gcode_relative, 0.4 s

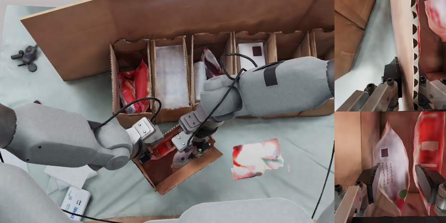R 277 13 116, -21 24 -95, 86 51 -6, 48. L 291 119 124, 13 -22 -97, -87 -49 -1, 5. Camera 97 77 1275, 25 -1 -97, -6 -100 0

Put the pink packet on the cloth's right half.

T1 G91 G1 X0.7 Y4.1 Z-18.3 A-0.1 B0.3 C-0.2 S44.6
T2 G91 G1 X0.0 Y0.0 Z0.0 A0.0 B0.0 C0.0 S0.0
